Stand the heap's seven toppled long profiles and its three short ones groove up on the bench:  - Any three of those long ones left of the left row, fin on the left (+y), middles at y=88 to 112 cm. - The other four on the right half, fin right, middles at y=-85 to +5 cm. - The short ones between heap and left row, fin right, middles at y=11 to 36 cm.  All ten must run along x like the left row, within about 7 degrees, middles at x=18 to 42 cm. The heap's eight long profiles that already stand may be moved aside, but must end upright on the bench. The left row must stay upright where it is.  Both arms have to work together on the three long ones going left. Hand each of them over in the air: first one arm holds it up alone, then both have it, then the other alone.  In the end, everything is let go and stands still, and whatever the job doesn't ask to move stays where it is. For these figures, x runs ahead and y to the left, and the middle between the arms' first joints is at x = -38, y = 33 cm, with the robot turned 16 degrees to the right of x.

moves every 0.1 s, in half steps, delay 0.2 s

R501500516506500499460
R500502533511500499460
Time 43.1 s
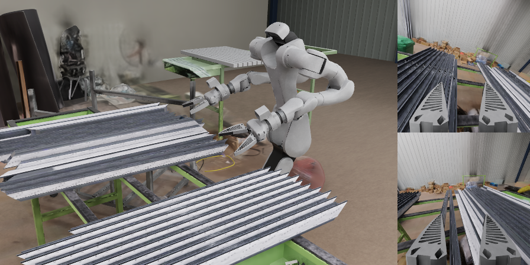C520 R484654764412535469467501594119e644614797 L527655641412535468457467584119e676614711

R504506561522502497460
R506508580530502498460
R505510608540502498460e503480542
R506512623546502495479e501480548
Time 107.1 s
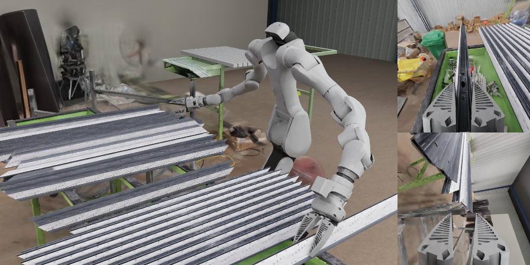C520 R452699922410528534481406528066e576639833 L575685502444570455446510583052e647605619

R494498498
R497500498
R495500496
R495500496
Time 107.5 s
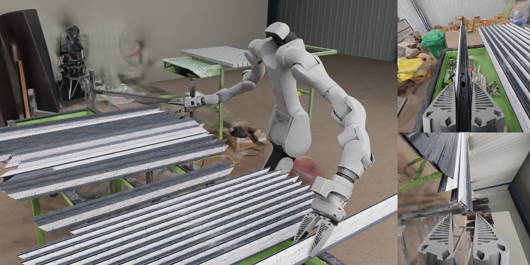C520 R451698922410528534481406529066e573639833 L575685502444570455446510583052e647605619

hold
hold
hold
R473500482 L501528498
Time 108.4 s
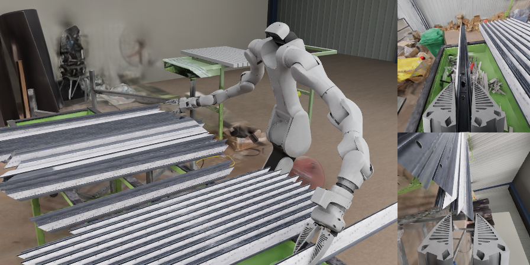C520 R439699914410528534482406529066e570641830 L576698501444570456446510584052e642608617

R485502491 L498534496
R492502497 L497526498
R497502500501500498460 L497512498
R499500502501500498460 L497504500e485494493
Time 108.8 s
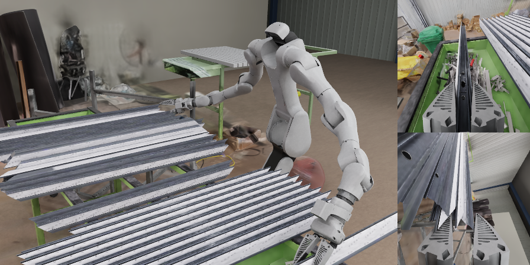C520 R436699912410528534482406529058e568642829 L576705501443569456446509584052e637609616

R499500502501500498460 L499500502502502501514e489494494
R498496503503500500478 L504500498501502498512
R499496504503500500487 L500498497500500500512
R498496503 L500504503
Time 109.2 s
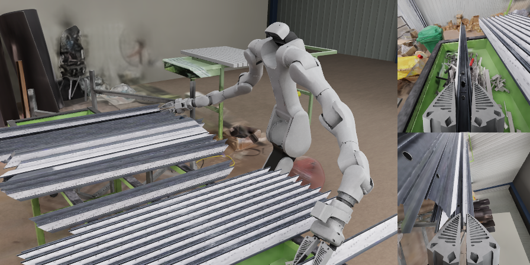C520 R436699912410529534481406529005e567642829 L575705500442569456447509584060e635609615

R499496502 L504508505
L504506505
R499496502495502496496 L502492504
R500496503492504491496 L500478503
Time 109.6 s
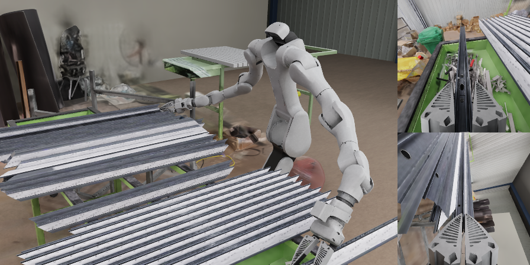C520 R435698912410529534481406529005e568642829 L575704501443569456447509584063e637609616

R501490508487508485496 L499458504
R503490512480510480496 L499444504
R501486511475512473496 L499436507
R500482513472512468496 L501432506
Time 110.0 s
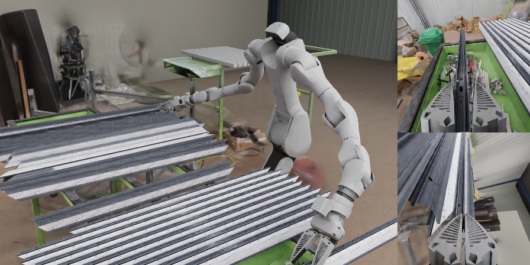C520 R434697913415540534473412538005e568641831 L575697501442569456447508584063e641607617

R497478513472514468496 L501442506
R492480514472514468496 L499454504
R489482511470514470495 L499476504
R487486510470514470495 L499490502
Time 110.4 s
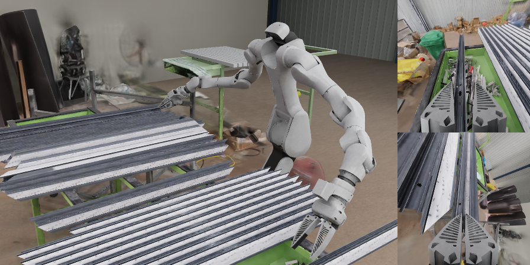C520 R435696915431566530459430558005e561635835 L575685502443569456447509584063e646604618

R488486509474512472495
R490486507476510476495
R488484506481508485495
R488480503486508492495
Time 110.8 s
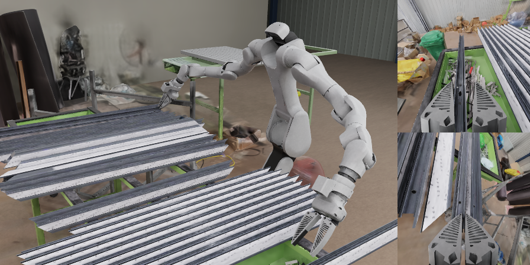C520 R435697916449583522451451572006e541623837 L575684502443570457447509584063e647604618

R488484499492504497495
R488488496
R491492495
R495496496e503500502
